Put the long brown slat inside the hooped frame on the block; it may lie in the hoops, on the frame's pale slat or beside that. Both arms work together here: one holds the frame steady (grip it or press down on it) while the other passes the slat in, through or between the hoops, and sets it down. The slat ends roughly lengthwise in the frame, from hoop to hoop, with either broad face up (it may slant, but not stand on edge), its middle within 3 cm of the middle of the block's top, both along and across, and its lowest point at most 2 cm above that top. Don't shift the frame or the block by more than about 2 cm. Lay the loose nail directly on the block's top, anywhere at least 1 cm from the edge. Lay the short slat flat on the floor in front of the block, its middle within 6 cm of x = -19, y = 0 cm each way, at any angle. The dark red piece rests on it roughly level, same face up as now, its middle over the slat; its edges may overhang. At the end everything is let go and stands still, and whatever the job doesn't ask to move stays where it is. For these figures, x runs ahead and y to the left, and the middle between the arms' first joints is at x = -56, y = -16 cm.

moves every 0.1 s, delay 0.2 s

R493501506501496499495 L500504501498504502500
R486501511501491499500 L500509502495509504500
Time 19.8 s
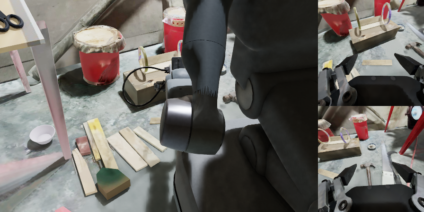C540 R618669523471555578594499535102e676598389 L514676495493561579600502508102e518596352

R480502517501487498491 L500513504493513506494
R477503521502484497493 L499515504492516507494
R474503523503483497489 L499515505492517508491
R475504524503483497492 L499516505492516508495
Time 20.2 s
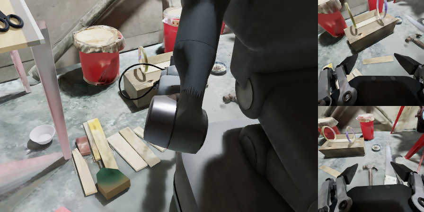C540 R610669529459555573586496551092e681602398 L515681496502568573599509490097e508598356

R474504523502483497489 L501516505492516507493
R475503524502484497492 L500516504492516507495
R475503524503484497489 L499516505492516508493
R475504524503483497492 L500517505491517508500e459501535
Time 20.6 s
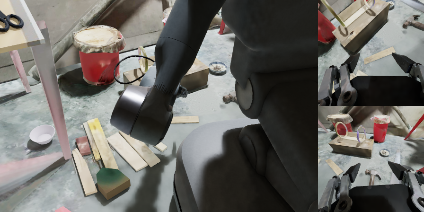C540 R598670538444554563570491570080e687609416 L515687498510577563592517465089e492600366

R475503524502483497489 L500516505491517507494e461500538
R475503525503483497492 L498516505492516507500
R475503525503483497489 L499517504492516508493
R476504525502484497492 L499517504492516508495
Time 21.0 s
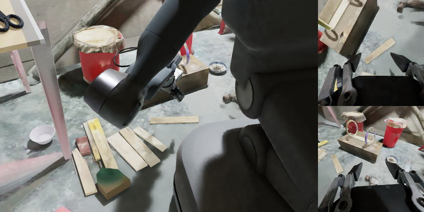C540 R587672546432555549550486585067e688614436 L515694499515585550579520442082e477601380

R476503526503484497489 L499516505492516507493
R475503525503484497492 L498517504491516508500
R475503525502484497489 L497517504491516508494
R475503525502483497492 L498516505492516507500
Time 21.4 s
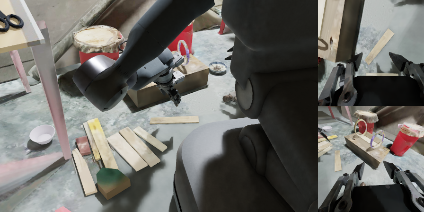C540 R577673555424556533527481594055e684616457 L515701500515593535561519423075e469602395

R474505525503483497489 L497517505492516508493
R472508523502484497493 L498517505491517508495
R471511519502485497491 L499516505492516507493
R471513517502486497494 L498514506493514507495e508512529
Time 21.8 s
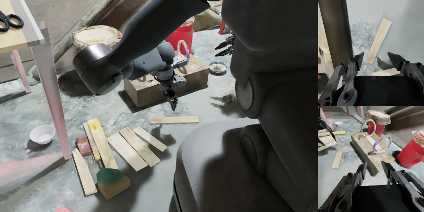C540 R565675563420558514501478597042e673617477 L515708501511597519538513409068e466604410

R481511511501490498500 L499510503495509505500e510512516
R484511508501492499500 L502509503496507503500
R485513506500492498500 L499509501495508503500
R482511505500493498500 L500508502495508503500
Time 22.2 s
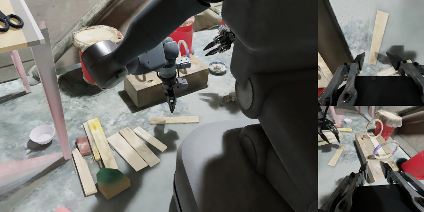C540 R556679568420560503485475596037e661615491 L514712503506599510522508403063e467607421

R486508506501495499500 L498507502497506503500
R492507503500496499500 L499505501498504502500e509509503
R494506502500497499495 L499504499498503502494e510510500
R494504503501497499495 L502504500498502501494
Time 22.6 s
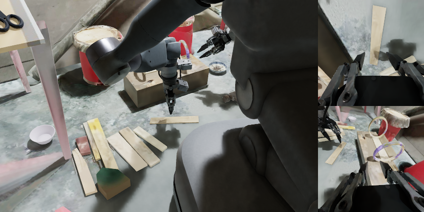C540 R549683569421561496476475594037e653614497 L514714504503600505512504401063e469608426

R494504502500497499500 L500504500498503501500
R494504502500497499500 L499503501498503501500
R494504502500497500500 L499503500498503502500
R494504501500497500500 L500504500498503502500e507506503
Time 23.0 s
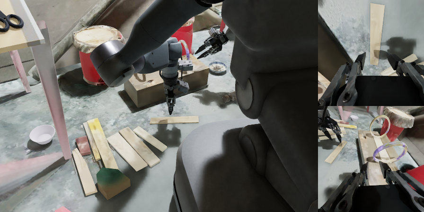C540 R547684570422562493472475592032e648612500 L514716504502600502509502400058e471611427

R496503501 L501503500e507506500
R499501501
L499501499
hold
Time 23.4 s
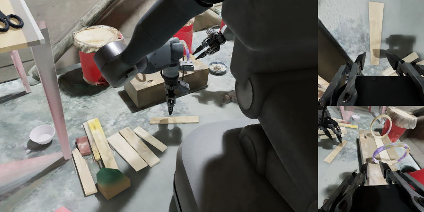C540 R545685571422562491469475592032e645611502 L514716504500600501506501400058e473612429

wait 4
R491507499 L499512499
R485513499 L499521499
R485512498 L498519497
R491509500 L499516497
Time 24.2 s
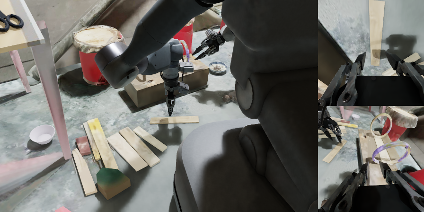C540 R542687570422562491469474591032e643611503 L514720504500600501506501400058e474613429

R494507501 L499514499
R494505500 L500513498
R495504500 L499511499e509507496
R497503500e500495505 L500506499e508507495
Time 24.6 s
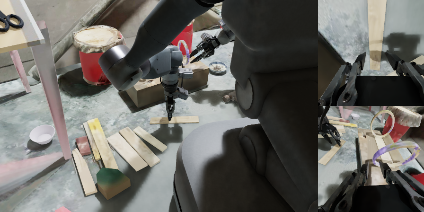C540 R539690570422562491469475592032e638611504 L514726504500600500506500400058e477615429

R496503500e500495505 L500505498
R498506500 L499506500
R495505500 L500507500
R493504499 L500507500
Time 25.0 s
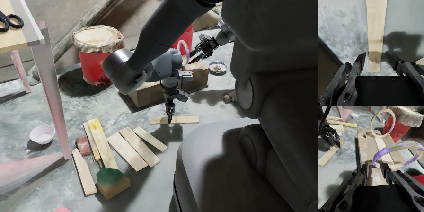C540 R537692570422562491469475592032e637610505 L514729503500600500506500400058e479617428

R496503500 L499505500
R499502501500500500467 L499503500500500500460
R500501501500500500467 L500501500500500500460e504503497
R500500500500500500480 L501500500500500500460e503503497
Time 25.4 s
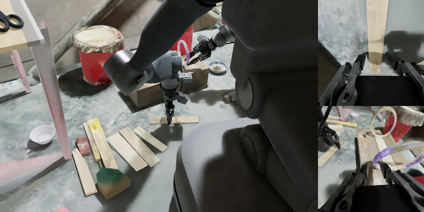C540 R535693570422562491469475592020e635610505 L513731503500600500506500400047e480618428

R500500500500500500493 L501501499500500500460
R500500499500500500493 L501501499500500500460
R500500499500500500493 L501501499500500500460
hold
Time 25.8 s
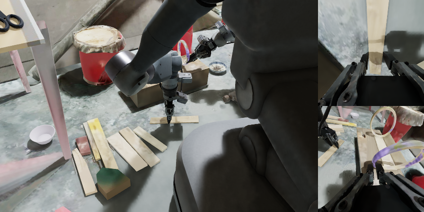C540 R535693570422562491469474592007e634609506 L513730504500600500506500400041e481618428

hold
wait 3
L501487502
L502474505
L502458514
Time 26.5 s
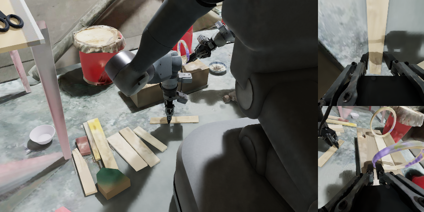C540 R535693570422562491469474591007e635609505 L514730503500600499507499400041e480617428

L503450521502501500490
L505451532502504499490
L507456540502506500490
L507463546502507500490
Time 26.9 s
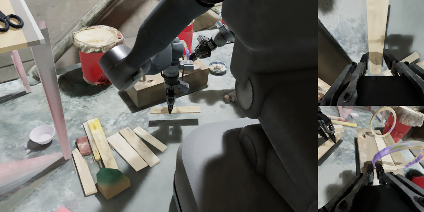C540 R535693570422562491469474591007e635609505 L515713508500600499504499400041e477614432

L510467548502509500490
L507470548501508500490e501485546
L506471547501507500490e500481548
L501476540501506502490
